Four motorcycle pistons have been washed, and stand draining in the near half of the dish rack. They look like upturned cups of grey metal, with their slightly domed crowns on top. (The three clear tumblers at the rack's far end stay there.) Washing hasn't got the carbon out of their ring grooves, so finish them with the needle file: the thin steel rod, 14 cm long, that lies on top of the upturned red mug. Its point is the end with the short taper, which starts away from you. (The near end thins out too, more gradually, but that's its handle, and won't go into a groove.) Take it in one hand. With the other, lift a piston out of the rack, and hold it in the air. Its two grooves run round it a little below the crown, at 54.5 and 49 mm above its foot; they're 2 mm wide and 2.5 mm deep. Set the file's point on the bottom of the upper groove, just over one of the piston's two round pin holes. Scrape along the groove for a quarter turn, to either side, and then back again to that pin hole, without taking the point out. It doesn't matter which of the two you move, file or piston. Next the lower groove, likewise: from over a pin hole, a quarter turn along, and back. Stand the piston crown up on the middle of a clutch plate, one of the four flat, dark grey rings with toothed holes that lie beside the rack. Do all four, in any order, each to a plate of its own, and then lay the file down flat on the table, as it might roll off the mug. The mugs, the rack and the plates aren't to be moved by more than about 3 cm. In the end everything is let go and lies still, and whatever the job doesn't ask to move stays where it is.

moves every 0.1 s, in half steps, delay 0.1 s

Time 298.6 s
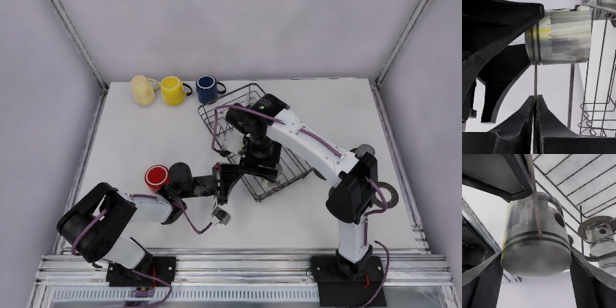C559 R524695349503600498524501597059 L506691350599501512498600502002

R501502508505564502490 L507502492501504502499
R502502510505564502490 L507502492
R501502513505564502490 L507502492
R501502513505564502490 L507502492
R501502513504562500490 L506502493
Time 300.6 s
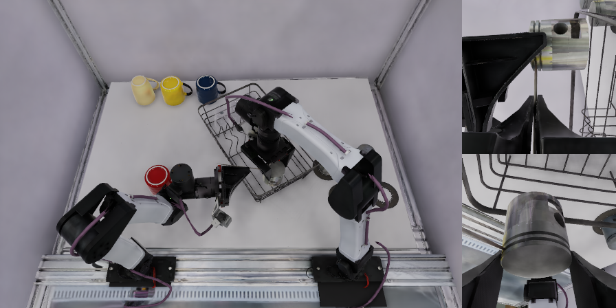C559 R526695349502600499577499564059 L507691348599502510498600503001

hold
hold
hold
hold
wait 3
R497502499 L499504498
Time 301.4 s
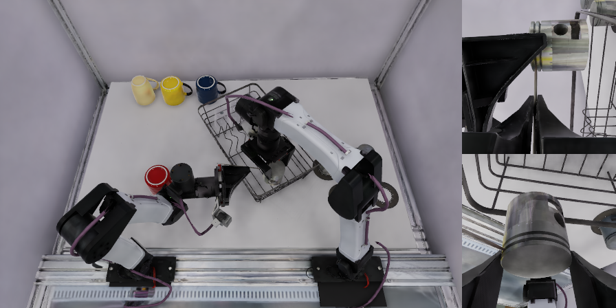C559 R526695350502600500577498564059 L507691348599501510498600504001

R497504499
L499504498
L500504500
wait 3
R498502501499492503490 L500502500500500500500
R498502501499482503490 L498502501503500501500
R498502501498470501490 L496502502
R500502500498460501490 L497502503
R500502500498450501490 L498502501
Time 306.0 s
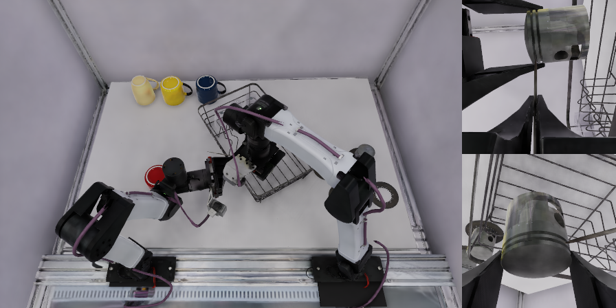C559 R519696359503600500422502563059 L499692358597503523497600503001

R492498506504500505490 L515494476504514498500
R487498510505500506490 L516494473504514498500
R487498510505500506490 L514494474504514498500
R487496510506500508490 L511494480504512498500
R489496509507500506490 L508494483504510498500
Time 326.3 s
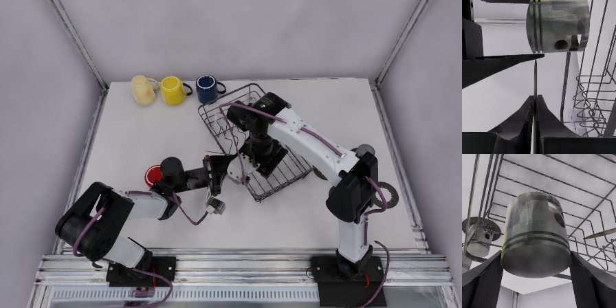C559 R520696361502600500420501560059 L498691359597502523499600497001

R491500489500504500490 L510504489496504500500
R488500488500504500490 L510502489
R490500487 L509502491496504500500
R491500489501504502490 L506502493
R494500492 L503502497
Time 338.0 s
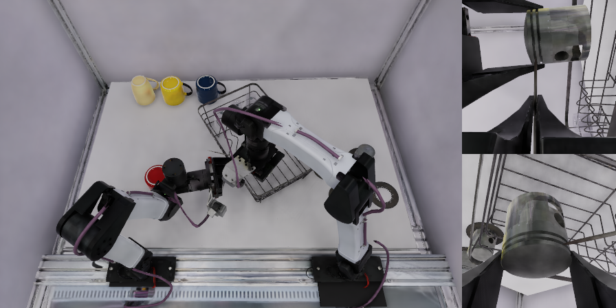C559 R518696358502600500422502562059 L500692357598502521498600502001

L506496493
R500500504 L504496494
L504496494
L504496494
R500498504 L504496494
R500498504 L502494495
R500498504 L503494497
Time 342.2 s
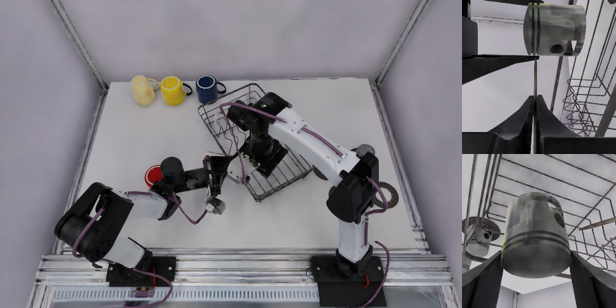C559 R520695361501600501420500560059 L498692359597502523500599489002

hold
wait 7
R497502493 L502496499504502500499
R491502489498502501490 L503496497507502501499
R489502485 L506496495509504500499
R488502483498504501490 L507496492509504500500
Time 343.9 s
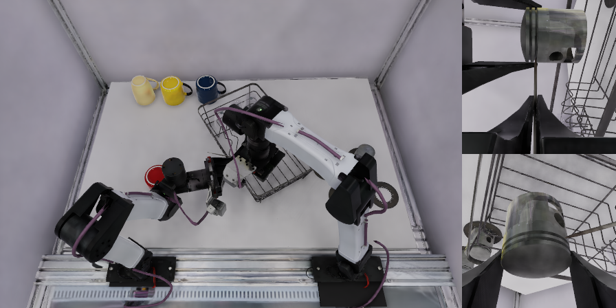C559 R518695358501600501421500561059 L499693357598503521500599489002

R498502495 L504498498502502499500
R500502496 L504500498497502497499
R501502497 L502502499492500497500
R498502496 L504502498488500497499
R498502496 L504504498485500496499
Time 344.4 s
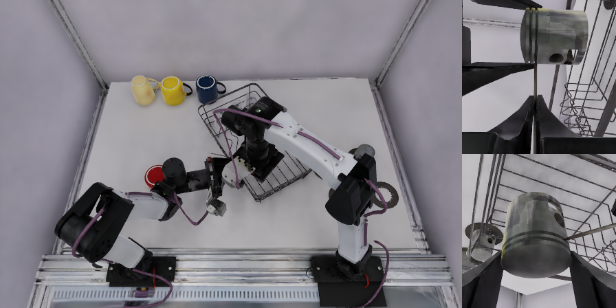C559 R517695358501600501422500562059 L499693357598503521500599487002

R498502496 L503504497483502497500
R498502496 L501506497483502497499
L501504497488502497500
L502502499492500497500
L502498499506502499499
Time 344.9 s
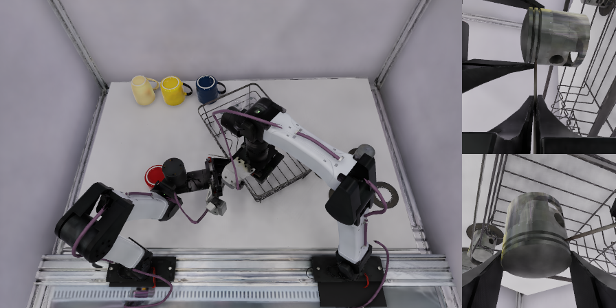C559 R517696357502600501422501562059 L500694357598503521502598479002

L502494499519502503499
L502494499519500503500
L502496499516502502499
L502496499512502501499
L502496499509502500500
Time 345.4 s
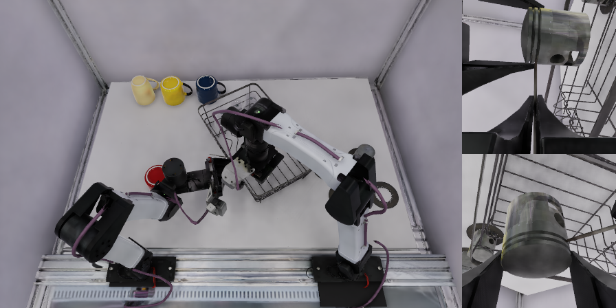C559 R517696357502600501422501562059 L500693357598503521501598482002

L502496499509502500499
L502496499507502501500
L502496499506500499499
L502496499
L502498499
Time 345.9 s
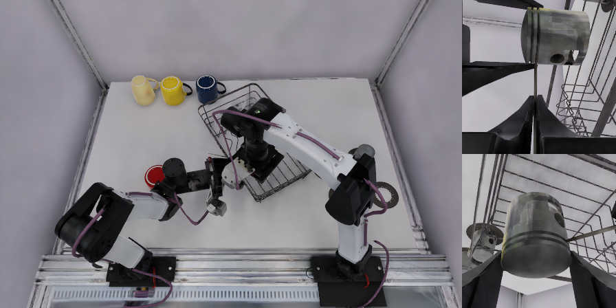C559 R517696357502600501422501562059 L500693357598503521500599485002

hold
R501500497500508500490 L501498497499502498499
R502500495498514501490 L503500497495502498499
R505500491498528501490 L506500493493502499499
R506500489498538501490 L507500490495504498499
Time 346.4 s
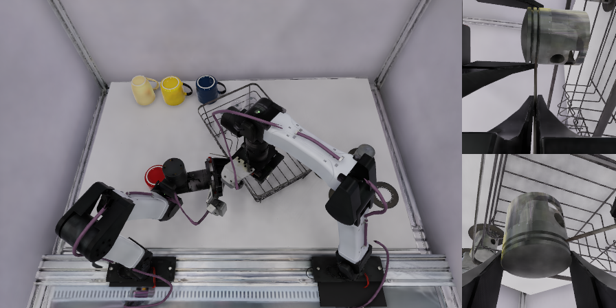C559 R517696357502600501424501565059 L500693357598502521501599485002

R507500486498548501490 L509500487495504498499
R508500483498554501490 L511500486495506498499
R508500483498560501490 L511500486495506498500
R508500483498562501490 L510500484495506498500
R507500481498564501490 L512502483495506498500
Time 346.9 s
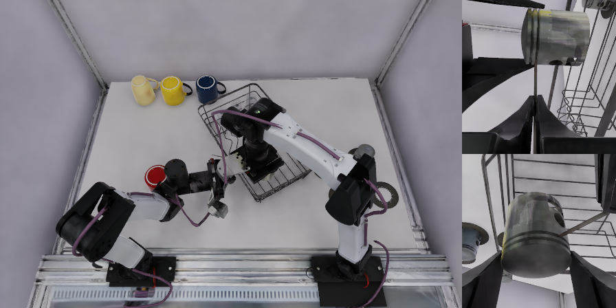C559 R519696355502600501445500584059 L502693355598502519500599485001

R505500482499564503490 L512502483495506498500
R506500484501564502490 L512502483495506498500
R504500485501564502490 L510502484493506499500
R505500487501564502490 L509502485493506499500
R506500489499566503490 L509502485494506501500
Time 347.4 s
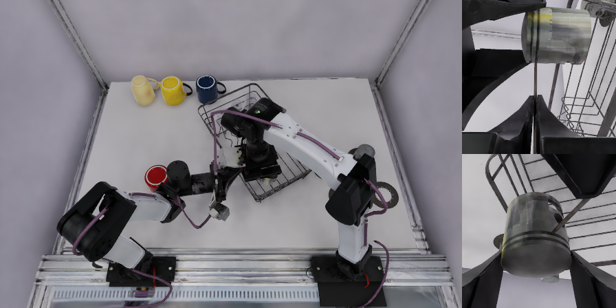C559 R521696351503600500478500598059 L503693353599502516500599485001

R504500489499566503490 L509502485494506501500
R505500491501566502490 L510502482494506501500
R504500494501566502490 L510502482494506501500
R505500496501566502490 L508502483494506501500
R502500499502566504490 L509502485494506501500
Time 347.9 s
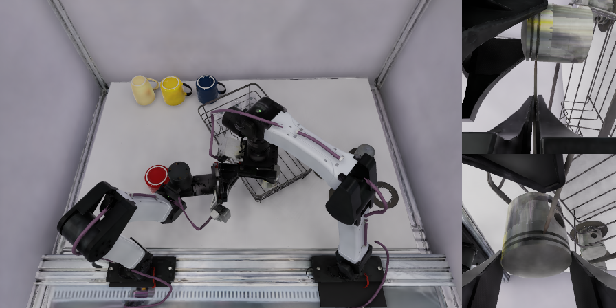C559 R523695348503600500515500599059 L505693352599502514500599485001

R502500499502566504490 L507502486494506501500
R501500502502566504490 L505502487494506501500
R499500503502566504490 L505502487494506501500
R499500503502564504490 L505502487494506501500
R500500504502562504490 L504502489494506501500
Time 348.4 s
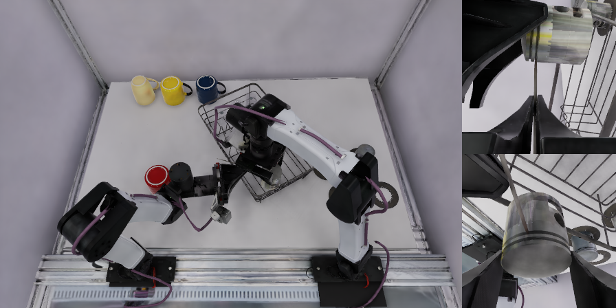C559 R523696347503600499550499587059 L506693351599502513500599485002

R498500505502554504490 L504502489494504501500
R499500507502548504490 L504502489494504501500
R500500509501530502490 L502502490494504501500
R500500509501516502490 L501502493494504501500
R500500509501508502490 L501502493496504500500
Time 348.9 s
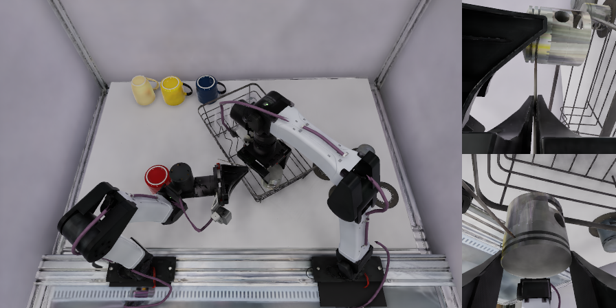C559 R524696347503600499571498571059 L506693350599502512500599485002

R499500507 L501502493
R500500509 L502502495
R500500509 L500502496
R498500510 L500502496
R497500508
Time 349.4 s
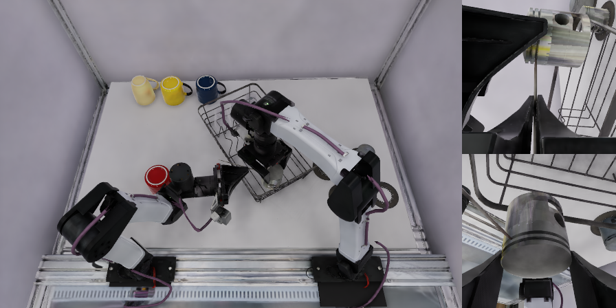C559 R524696347503600499572498569059 L506693349599502511500599483002

R496500506
R495500504 L498502505
R495500502 L498502505
R496500502 L498502505
R496500502 L498502505
R496500502 L498502505
R496500502 L498502505
R496500502 L498502505
R496500502 L498504505
R496500502 L499502503
R496500502
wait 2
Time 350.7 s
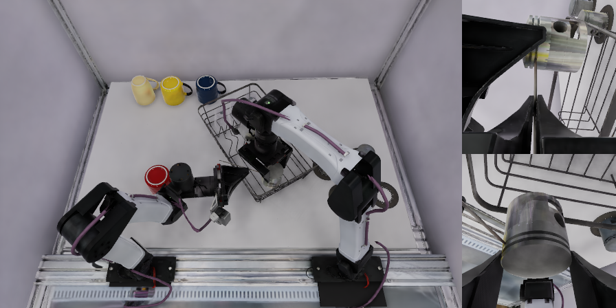C559 R524695348502600500573498568059 L506693349600502510500599483002

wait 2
R498502501498490501490 L498502501
R498502501498482501490 L497502503503498501500
R499502503498470501490 L497502503
R498502501498460501490
R498502501497448499490 L498502501
R500502500499442498490 L497502503
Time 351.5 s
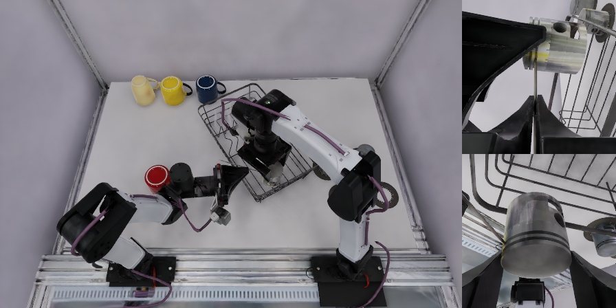C559 R524695349501600500566499575059 L506693349599501510500599484001

R499502498498434496490 L495504504
R499502498498432496490 L495504504501498502500
R498502496498432495490 L494504507
R498502496498432495490 L492504510
R497502497498432495490 L492504510
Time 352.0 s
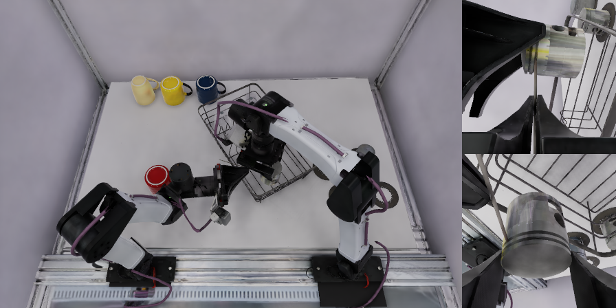C559 R523695351500600501538499592059 L506693349599502510500599485001

R497502497498430495490 L491504513500496500500
R495502498496430495490 L489504514
R497502497496430495490 L488504517498494501500
R495502498496430495490 L487504519500492500499
R495502498495430494490 L485504520500492500500
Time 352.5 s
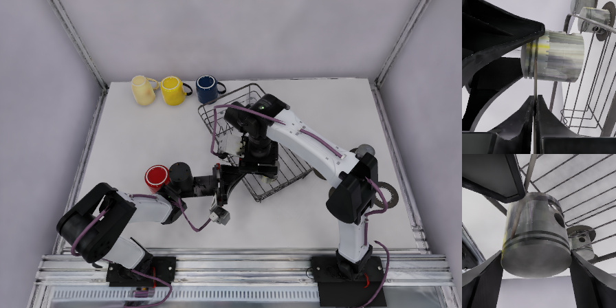C559 R522695353500600502503498600059 L506693350599502510500599485001

R495502498495430494490 L484502523500490500500
R495502498495428494490 L482504523500490500500
R493502499495428494490 L483504525498490501500
R495502498494428492490 L481504526498490501500
R495502498494428492490 L481504526498490501500
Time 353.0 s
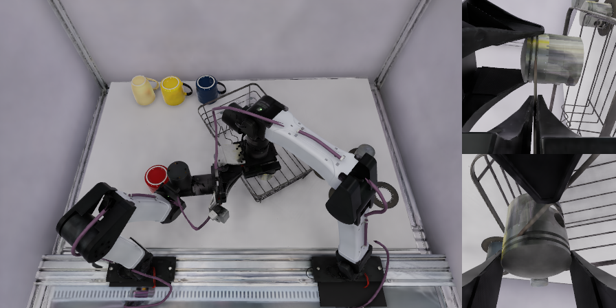C559 R520695355499600503467497594059 L504692351599501512500599485001

R495502498496428491490 L481504526498490501500
R495504498496428491490 L481504526498490501500
R495504498496430491490 L481504526498488501500
R497504497494436492490 L481504526498488501500
R498504495494442492490 L480504524498490501500
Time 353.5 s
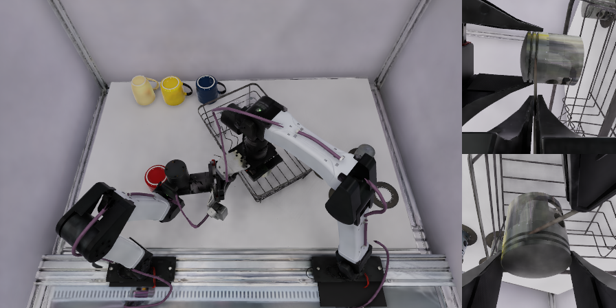C559 R517695358499600503436497577059 L502692353599501515501599485001

R502504490494460492490 L482504523498490501500
R506504489494476492490 L483504521498490501500
R509504485494486492490 L487504519498490501500
R510504484494490492490 L487504519498492501500
R510504484494490492490 L487504519498492501500
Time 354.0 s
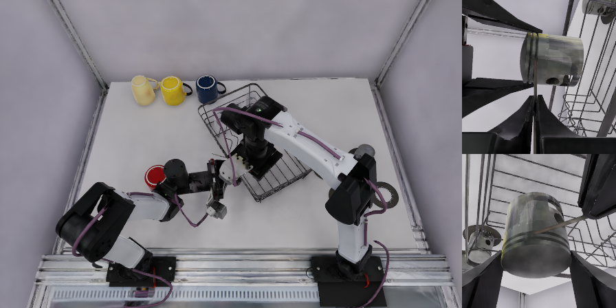C559 R516695359498600504424497565059 L502692354599501516501599485002

R510504484494492492490 L486504517498492501500
R510504484495496494490 L490504516498492501500
R508504488496498495490 L495502509
R506504493
R504504498
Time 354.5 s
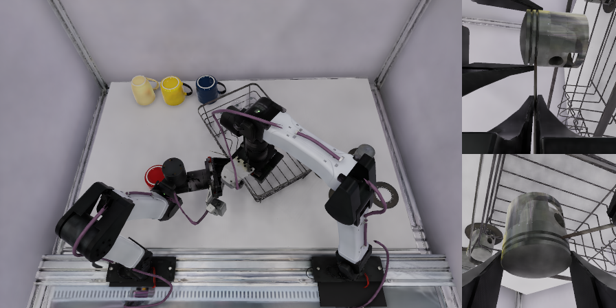C559 R517695357501600501421500562059 L500693357598502521501599485001

R503504503 L502500495
R503504503 L502500495
R503504501 L502500495
R503502503 L502500495
L502496495
R500498504 L503496497
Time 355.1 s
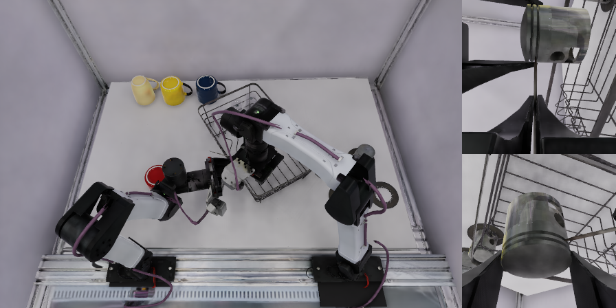C559 R517696357502600500421502562059 L500694357598503521501599484002

R497498503 L503494497
R497496503 L501494497
R499496503 L501494497
L501494497
L501494497
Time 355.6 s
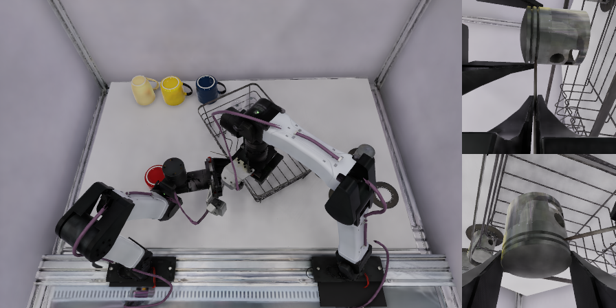C559 R517696357502600500421501562059 L500694357598503521500599484002

L501494497
L501494497
L501496497
L501496497
L502496499
L502496499
R503498507500488500490 L497496503
R507498515499478498490 L494498507502498499500
R512500521499476498490 L490498511502496499500
R516500526499480498490 L487498515502494499500
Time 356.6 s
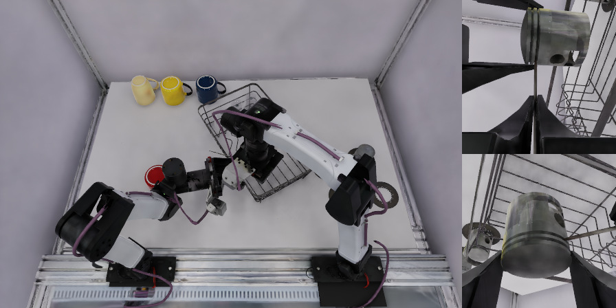C559 R517696358501600501419500558059 L500693357598502521501599484002

R521500528499484498490 L482500519502492499500
R524500529499488498490 L479502522500492500500
R518500520499490498490 L460506538498484501500
R510500513499492498490 L440508551495478502500
R505500506499494498490 L425508562495472502500
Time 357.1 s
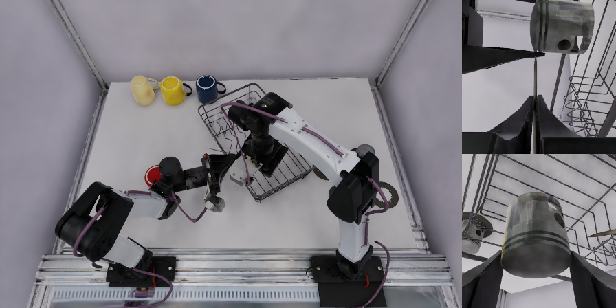C559 R520696362501600501415501553059 L496691361597500526504599487001

R502500505 L442510546495478502500
R504500505 L442514542490478502500
R504500505 L437518541485474500500
R503500503 L432518544482472499500
R503500503 L436524529473468493500
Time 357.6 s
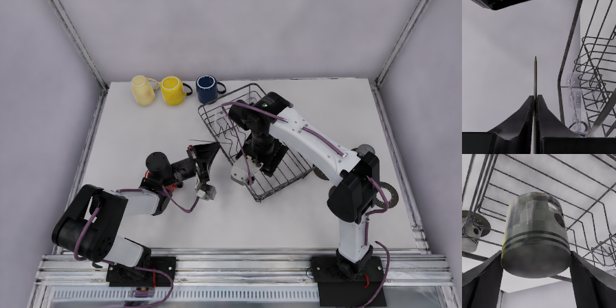C559 R520696362501600501414501552059 L484689370591498541507599489002

L445530514464468488500
L445538505455464483500
L442532508453460479500
L439536510451458478499
L439542510446456478500
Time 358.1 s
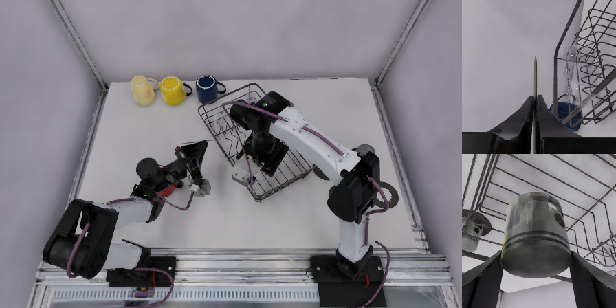C559 R521696362502600500414501551059 L475688371583496556520596478002

L440548507444456479500
L440552507443456480500
R498504501 L441558505443456480500
R498504501 L441566505440458479500
R498504501 L442570502440458479500
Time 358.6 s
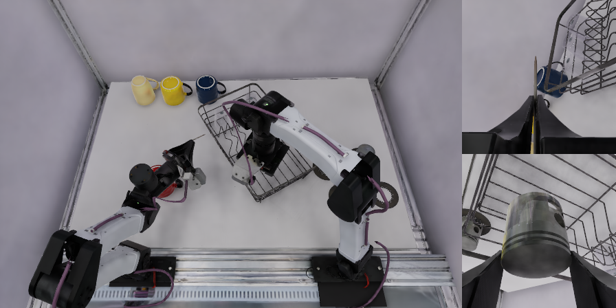C559 R520695362501600501414501551059 L465687372567497574541585466002

R498504501 L441570500438458480499
R498504501 L442566498440458479500
R498504501 L440560499443458480500
L443550500444458479500
L443540500446458478500
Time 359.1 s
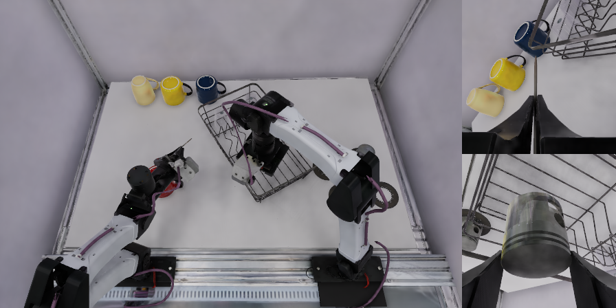C559 R520695362502600500414501551059 L455693370550510586561566457002

L443534500448458477500
L439534497449458479500
L437536496449456479500
L435538492449456479500
L439536490451456478500
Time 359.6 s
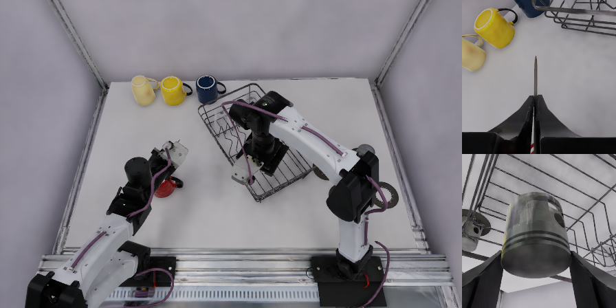C559 R520696362502600500414501551059 L447696370533526591579545458002

L438534489451456478500
L440532488451458478500
L439532486450458477499
L444546483454460475500
L452558482456462471500
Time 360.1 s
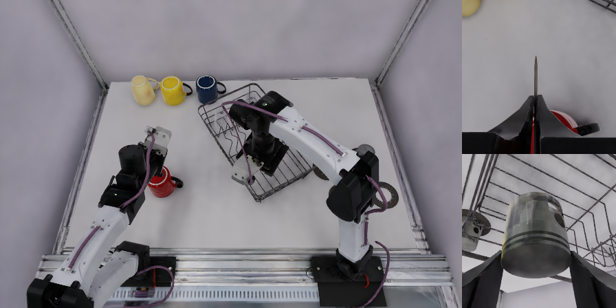C559 R520696362502600500414501551059 L438698369517543589593523471002

L470572483465468472500
L481570487473476475499
L491564491482482480500
L491562491486486484499
L496546495491490489499
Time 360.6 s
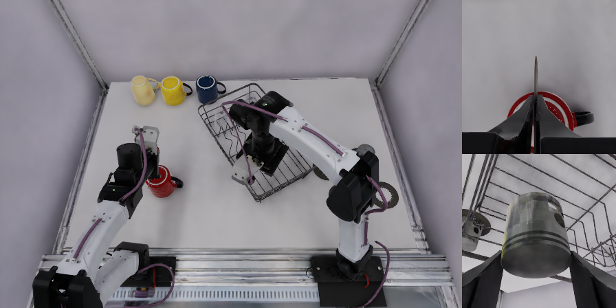C559 R520696362502600500414501551059 L433708367510554584599506484002

L496534500494492492500
L495526502497494493499
L494530501496496495500
L493530499495496498499
L495532498495498498500
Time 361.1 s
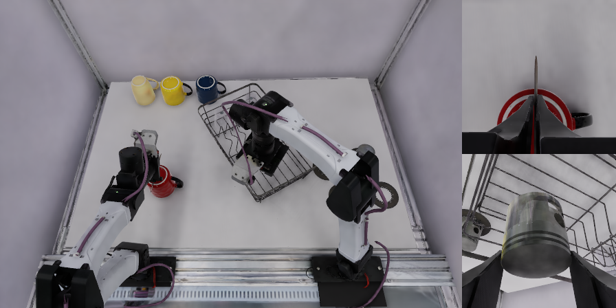C559 R520696362502600500414501551059 L433712367509554583599500488002

L497532497
L497532497
L497526497495498498499
L496520500
L495516498
